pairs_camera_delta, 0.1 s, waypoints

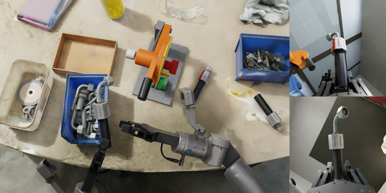R -49 74 838, -93 -27 -25, -20 -19 96, 27. L -96 108 833, 37 -90 -22, 0 23 -97, 25. Camera 1100, 0 -34 -94

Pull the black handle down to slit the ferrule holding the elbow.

R: position x=+11 y=-23 z=-13 rotation rx=+10.8 ry=+12.1 rz=-3.9 grip=-27 | L: position x=-15 y=-11 z=+25 rotation rx=+0.6 ry=-14.3 rz=+6.2 grip=-25
